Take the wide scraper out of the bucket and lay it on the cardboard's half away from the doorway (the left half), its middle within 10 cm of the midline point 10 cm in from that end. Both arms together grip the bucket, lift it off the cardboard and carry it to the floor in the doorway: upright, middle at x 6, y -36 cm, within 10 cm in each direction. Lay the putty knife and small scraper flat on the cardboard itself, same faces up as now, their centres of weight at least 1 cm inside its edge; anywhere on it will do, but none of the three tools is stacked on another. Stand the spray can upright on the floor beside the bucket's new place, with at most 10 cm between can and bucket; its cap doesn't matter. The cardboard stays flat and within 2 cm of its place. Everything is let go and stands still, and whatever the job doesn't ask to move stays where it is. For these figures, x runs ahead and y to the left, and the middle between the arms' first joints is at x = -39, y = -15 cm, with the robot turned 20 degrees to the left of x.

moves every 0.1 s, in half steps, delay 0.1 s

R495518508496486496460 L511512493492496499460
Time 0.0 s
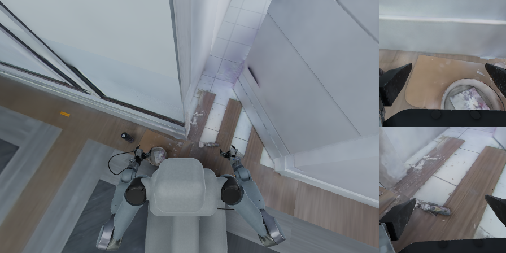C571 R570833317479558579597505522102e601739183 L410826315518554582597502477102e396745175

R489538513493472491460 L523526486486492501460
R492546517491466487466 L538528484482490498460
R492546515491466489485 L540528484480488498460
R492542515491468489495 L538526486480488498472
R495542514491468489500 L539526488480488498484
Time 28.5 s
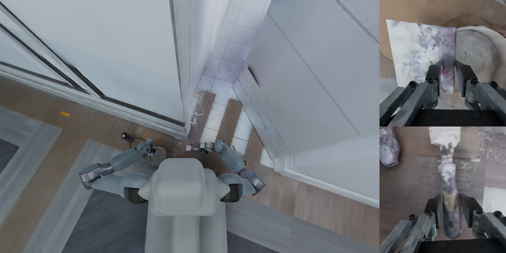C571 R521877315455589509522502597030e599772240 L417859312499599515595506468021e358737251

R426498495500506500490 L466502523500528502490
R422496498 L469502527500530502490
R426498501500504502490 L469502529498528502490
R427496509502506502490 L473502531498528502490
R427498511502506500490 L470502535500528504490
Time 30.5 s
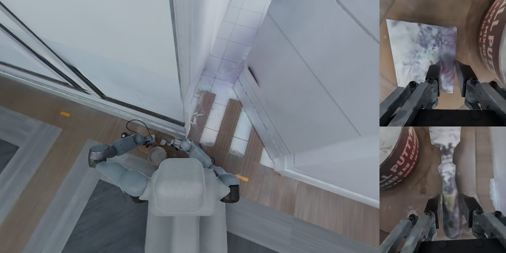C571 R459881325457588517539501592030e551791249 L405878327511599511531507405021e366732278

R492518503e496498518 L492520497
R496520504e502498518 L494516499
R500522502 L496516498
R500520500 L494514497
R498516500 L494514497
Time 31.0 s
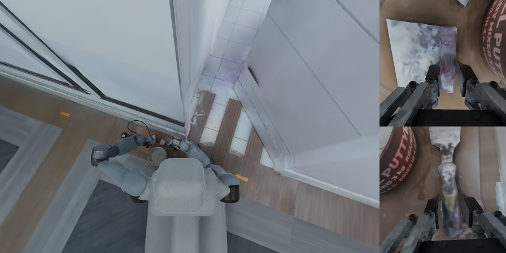C571 R457885326457589517539501592030e549791251 L404882327511599510529507405021e367734280

R496514500 L494514497
R496514502 L496512498
R496508502500500500519e505498515 L496508498498500500516
R498502502500500500519e507498513 L496504500500500500516
R504502502500500500516 L494502499500500502513
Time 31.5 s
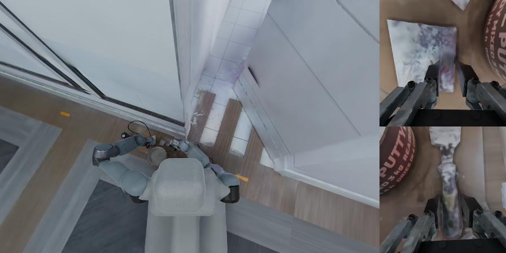C571 R456888326456588517539502592037e548790252 L404884327511599510529507405028e368736280

R502502500500500500505 L496502498
L496502496
hold
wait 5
R500480500 L500468500500500498500
R500460500 L500434500500502496500
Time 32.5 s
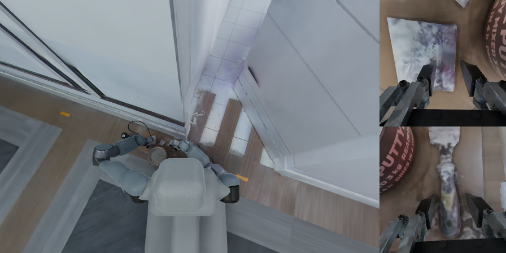C571 R457888326457589517539502592047e549790253 L404884326511599510529506405036e368735279

R494436501501498506500 L502414496501510488510
R488424501503498510500 L514414485502518478510
R486428499503498512500 L513428467500518476508
R480432498502496516500e530496497 L512442457500518478500
R478444498502496516500e524496500 L519460446500520478500
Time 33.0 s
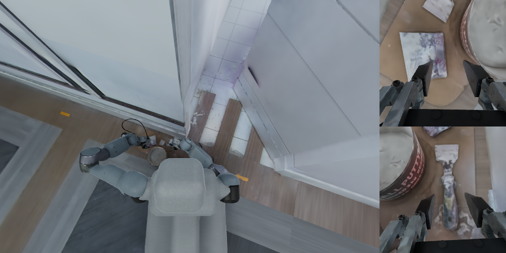C571 R455874325451586517538503593047e554790251 L404866321526596508518503402045e359723271

R474454497505496513500 L520472440502520476500e481486452
R460464494503498512500 L519484434500520476500e484494456
R455472490503498514500 L517492431500518476500
R451484491503498514500 L516496435500518476500
R453492491501498514500e491500505 L511500433500518478500
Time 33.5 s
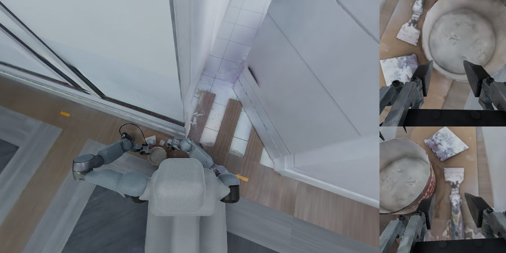C571 R447865324441579518534505594047e556790250 L409860305547588502500502400046e355720261

R451498489501498514500e491500511 L509502431500520478500
R455502491503496510500 L509502429500518478500
R473502493501498506500 L500504460499510488500
R474500495499498506500 L502504464499508490500
R472500495499498508500e498498516 L510498463501510488500
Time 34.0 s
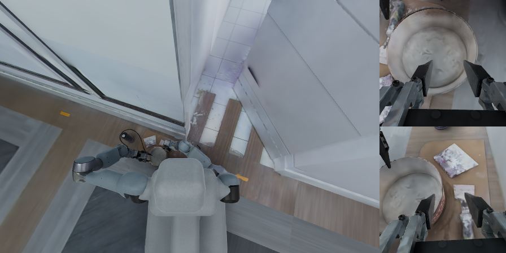C571 R436864322433572517532507595047e553790251 L412860290561579494485503401046e355721259

R470498495501498508500e500498518 L508502457501510488500
R484500498 L503502474501506492500
R488502497 L500502480500504496500
R486500499500500502500 L504500482501504494500
R482498498e504496519 L506498478499504494500
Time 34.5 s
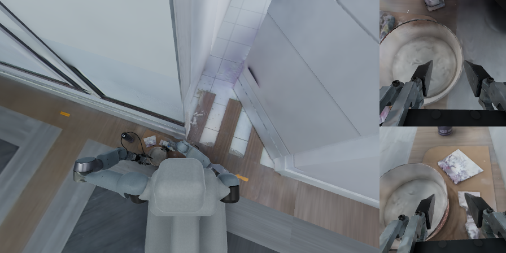C571 R431864321430569517530508595047e552790253 L413860283567574490479506402046e355722259

R486500499500500504500e510494523 L502500482500504496500e499508488
R492500499 L503500486500504496500e499508488
R494502499 L503498488500502496500
R490498499500500502500 L501498490500502496500
R488498499e504496517 L503498490500502496500
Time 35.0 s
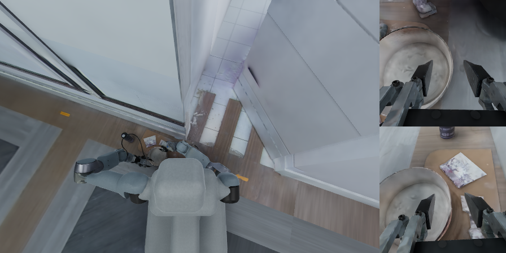C571 R428864320429568516530509595047e553789256 L414860278569571487475506403046e355724258

R492498499e508496517
hold
hold
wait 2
R496522504 L506522501
R489542505 L514542499
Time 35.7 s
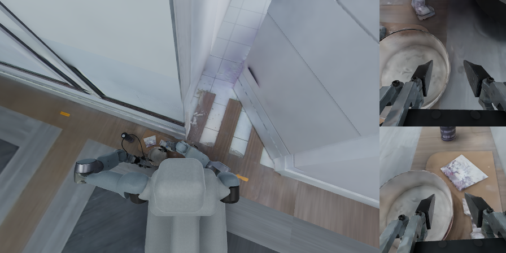C571 R427865320428567516530509595047e552789258 L415860277570570486475506403046e356725258

R488556503 L519554494
R487558505 L515556489
R489556505e477494530 L513554489
R489552505e481492532 L513550491
R496532502502498498460 L505530494500500500460e510528497
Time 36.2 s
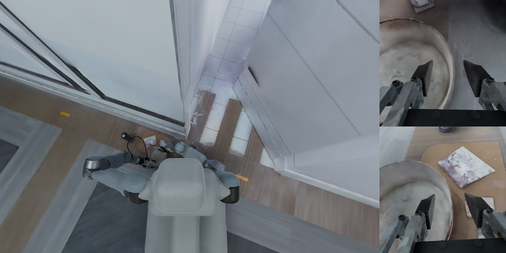C571 R423877322428567517530509595047e547788262 L420873277570570487475507403046e360734263

R498512498500500500460 L497510494500500500460e503512490
R500500500500500500464 L494500501500498500465
R498498500500500500483 L496500504500500500485
R502500502500500500493 L494502501500500502495
R500498502500500500493 L492502501500500502495
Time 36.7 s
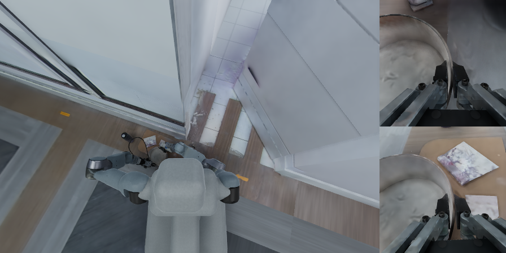C571 R423880321428567517530509595008e545788264 L421875276571569486475507404006e361737263

R500498502500500500493 L492502499500500502495
L492502499
L494500499
R500492502 L494494499
R500486502 L494488501
R502470502 L496472502
R502458500e529496511 L496460500
R500450500e533494515 L496452500
R500448502 L496452502
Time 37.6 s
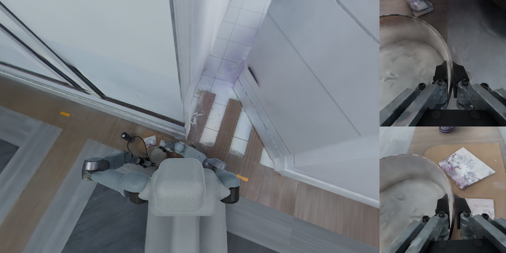C571 R423873321428567516530510595008e548788264 L421869276570570486474507404006e359733261

R500468502 L496470502
R500488502 L496490502
hold
L496500500
L496500500
L496500500
L496500500
L496500500
L496500500
L496500500
L496500500
L496500500
L496500500
R526500499 L520500498
R553500497 L547502497
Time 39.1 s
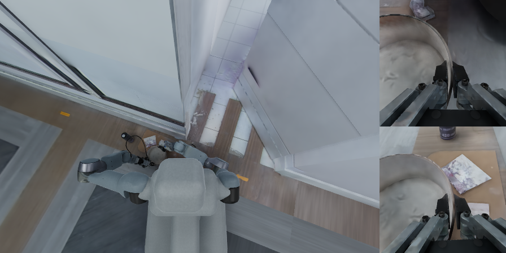C571 R423868321428567517530509595008e552787265 L421864276570570486474507404006e357729259

R569502495 L563502494
R569502495 L565500492
R569500493 L565500492
R571502495e565486494 L565500492
R571502495e563484494 L565502494
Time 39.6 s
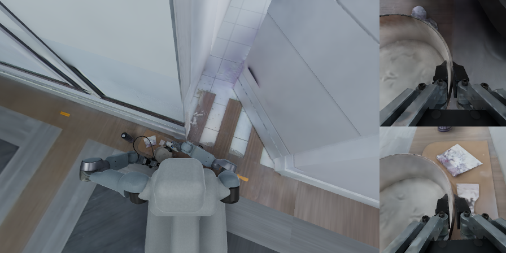C571 R439868320428567516530509595008e565786262 L437864275570570486474507404006e358731260

R571502497 L567502495e508524497
R571502497 L567500495e508526497
R571504495 L567500493
R571504497 L567500495
R572502499 L567500495
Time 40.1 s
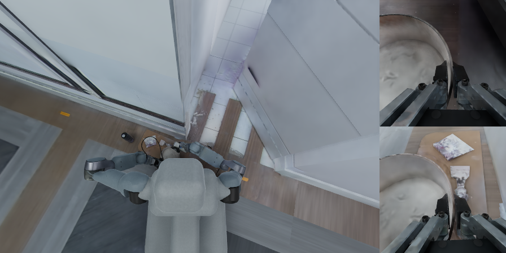C571 R455868319428567516530509595008e579781260 L453864274570570486475507404006e361737262

R572502499 L567500497
R572504499 L569500497
R572504501 L568500499
R572504501 L568500499
R574504503 L568500499e522536502
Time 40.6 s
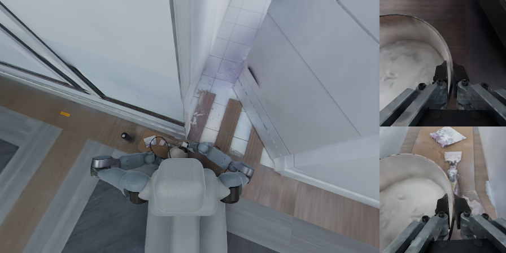C571 R472869319428567516530509595008e590776256 L470865274570570486474507404006e365743266

R574504503 L568498499e522538500
R574504505 L568498501
R574504505e530480479 L568500503
R574504507e528480481 L568500503
R574504507 L568500505
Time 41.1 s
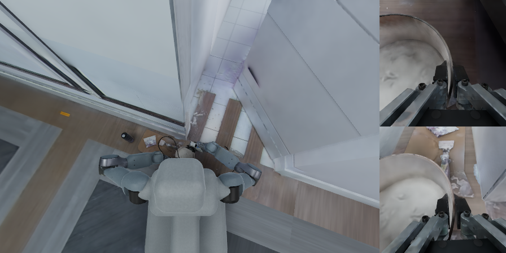C571 R487869320427567516529509595008e598771254 L485865275570570486474507404006e371751268

R573504509 L568500507
R573506511 L568500507
R573506513 L567500509
R575504515 L569498511e539538508
R575504517 L569498513e542536506
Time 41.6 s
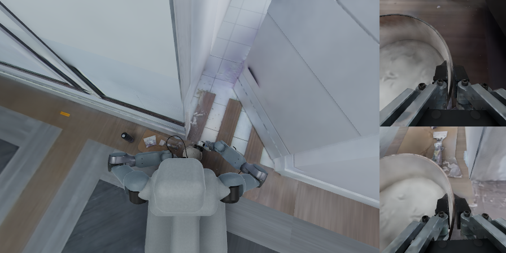C571 R505869322427567516529509595008e605766251 L503865277570570486474507404006e381760273

R574504519 L569498515
R574504519 L567498515
R574504521 L569498517
R574504525 L568498519
R574504527 L568498521
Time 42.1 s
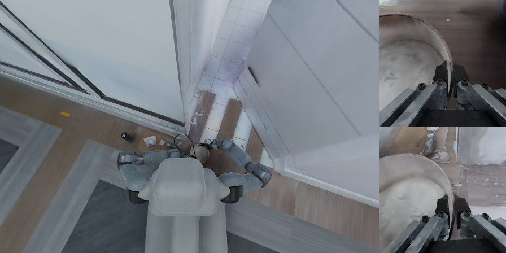C571 R521869325427567516529509595008e609761252 L519865280570570486475507404006e393768277

R574504527 L566498523
R573504529 L566498523
R573506529e497500506 L566498523e555524509
R575506530e495502508 L568500523e558524508
R576508528 L568502523
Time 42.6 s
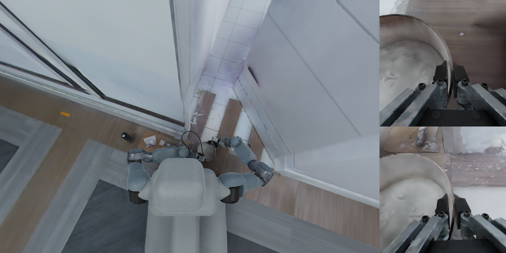C571 R537870331427567516529509595008e610760254 L535866286570570486474507404006e406773281

R574510527 L566504523
R571512529 L564506522
R571514529 L564506522
R550510521 L541502514
R542512518 L535506511
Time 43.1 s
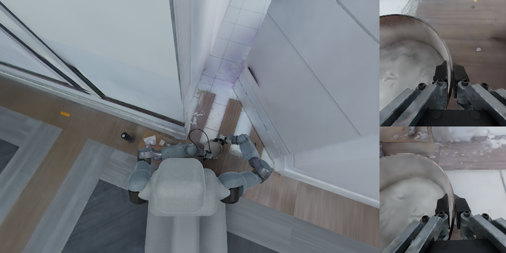C571 R551872336427567515529509595008e608761258 L549868291570570486475507404006e420777284

R543516516 L535510510
R547518517 L537512510
R535514513 L525508507
R525516509 L516510504
R520518506 L512512499
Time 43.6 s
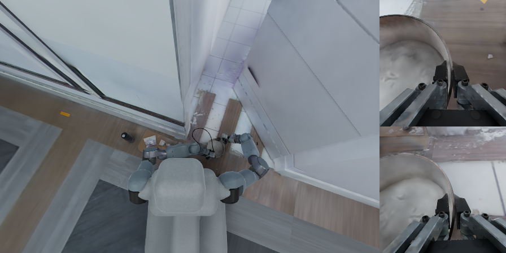C571 R558875339427567516529509595008e605763262 L556871294570570487475507403006e429778285

R518520504 L510512499
R518518502 L508512497
R516518502 L508512497
R518518500 L509512495
R516516500 L509510495
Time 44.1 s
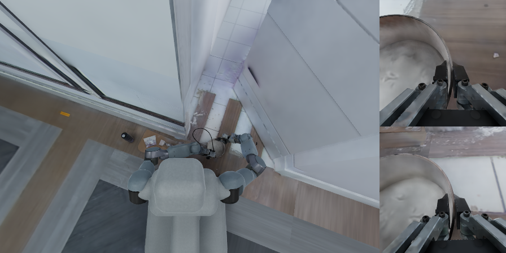C571 R559878340427567516529509595008e601765265 L557874295570570487475507403006e432778284

R516510500500502498529 L507504495500500498531
R514506501500502498529 L507498495500500498531
R508502501500500500524 L509494495500500498525
R498502500500500500507 L511492493500502498507
R498504498 L513492493
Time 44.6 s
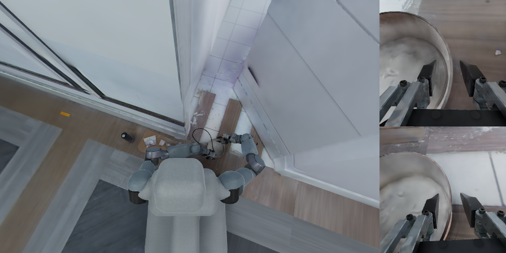C571 R562880340428567516530509595035e600765267 L557876295569571487475506403035e432779284

R496502498 L511492495
R498502496 L508492497
L504496498
hold
hold
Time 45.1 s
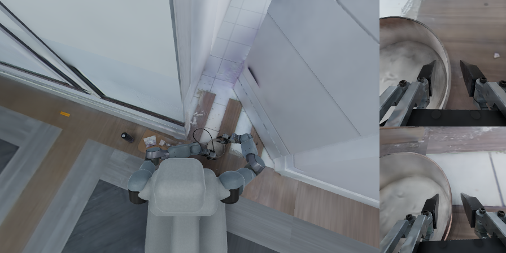C571 R561880340428567517530509595035e601765266 L558876294570570486475507404036e432778284

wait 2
R504488500 L494472501
R506476499 L486442503
R508466499 L471432507500496498500
R504462498 L465434511500492498500
R496464496 L451446511500490500540
R493466491502498500500 L446450513500490498540
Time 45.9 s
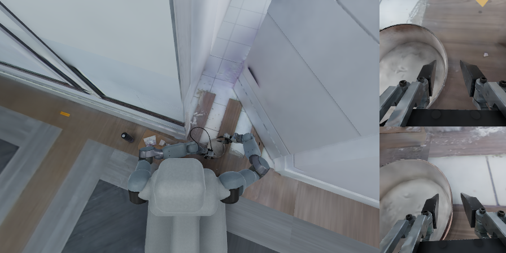C571 R563874339428568517530509595035e606761262 L551864295570571488478506403041e421776285

R485470486502496500540 L440462514500488498540
R481472484500494498540 L436470514498486500536
R474476481500494498536 L433476509498486500525
R472480481502494498517 L432478513500486500513e433490461
R472484477500494498507 L432482513498486500500e438490460
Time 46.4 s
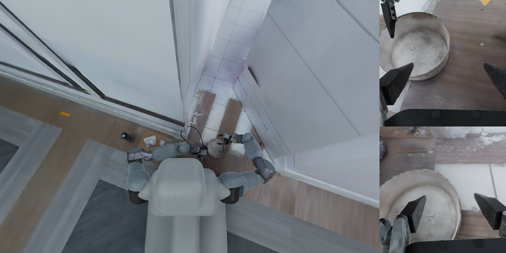C571 R560867336429569515528508596077e612756257 L535856299571571496488506401100e403772280

R472486479500494496500 L433484511498486500500
R470488479500494496500 L428486513500486500500
R468490477 L430488513500486500500
R470492477500496498500 L432490513498486500500
R470492477500494496500 L430490513498486500500
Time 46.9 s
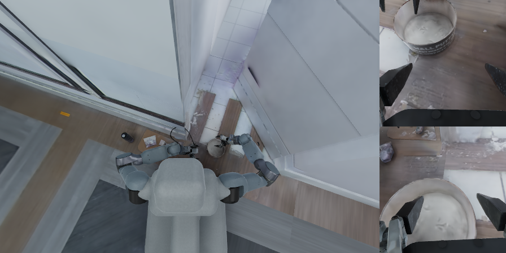C571 R553864331430571513524507597081e615753253 L518853302570571504500505400101e388768272

R468492479500494496500 L428492515500486502500
R468494481500494498500 L428492515500486502500
R470496479500494498500 L430492513498486500500e456476455
R470496479500494496500 L428494513498484500500e458476454
R470496479500494496500 L426494513500484500500
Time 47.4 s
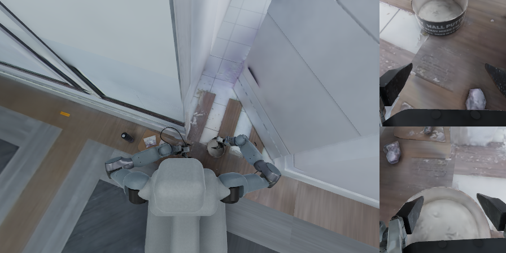C571 R547863327432573510521506598081e616752251 L503852305569571510511504401101e378762264

R468496479500494498500e499504488 L428492513500484500500
R470498479500494498500e499506488 L426492515500484502500
R468496481502494498500 L428492515500484502500
R468494483502494496500 L428492515498486502500
R468496479500494496500 L428494513498486502500
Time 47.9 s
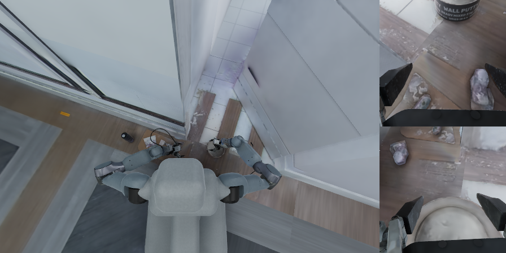C571 R540863321434575507516504599081e616752249 L484850309566572520526503403101e367752255

R468498479500494496500 L426494515500484500500e473466465
R470500479500494496500 L426494513500484500500e475466463
R468498481 L424494513500484502500
R468498481500494498500 L426494517500484502500
R468500479500494496500 L426494515498484502500
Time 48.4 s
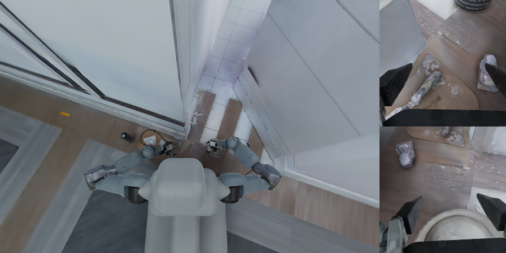C571 R533863316437577504511504599081e616752249 L466848312563572528538502408101e361743248

R468500481500494496500 L424494515498484502500
R466498481500494498500 L422496516500484502500
R466498481500494498500 L422498514500484502500
R468500481502494498500 L420498514500484504500
R468500481502494496500 L420496514500484504500
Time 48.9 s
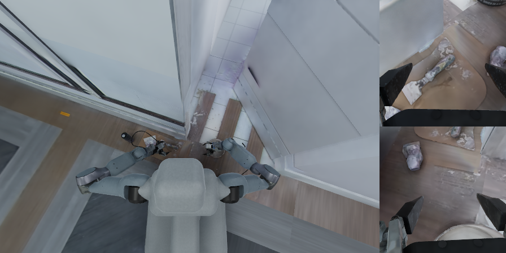C571 R527863312439579502507503600081e616753249 L451847315559573535549501413101e357734245

R468500479500494496500 L422496514500484502500
R466498481500494498500 L420496514498484502500
R468500483500494498500 L418498516498484504500
R468502483500494496500 L420496516500484504500e493472485
R468502483500494496500 L422496514500486502500e493474485
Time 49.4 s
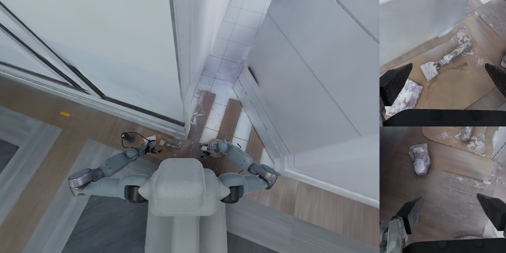C571 R520864307442581499502503600081e614755249 L433845319553574541561501421101e354725242

R466500483500494498500 L420496514500484502500
R468502483502494498500 L416496514500484504500
R470502483502494498500 L420496512498486504500
R470502481500496496500 L420496514498486502500
R470504481500496496500 L420494516500484502500
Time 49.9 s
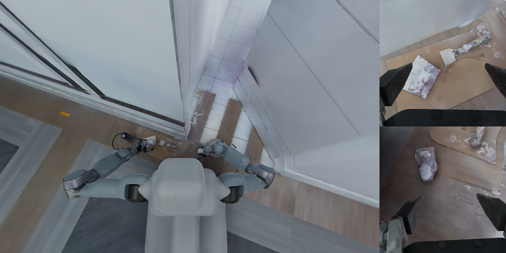C571 R513865302445583497498502600081e612758251 L416844322547575547571500429101e352718240

R466504483500494498500 L418496514500484504500
R468506483500494498500 L420496514500486504500
R470506483500494498500e482522498 L420496514500486502500
R470506481500494496500e482522496 L418494514500486502500
R470506481 L418494514498486504500
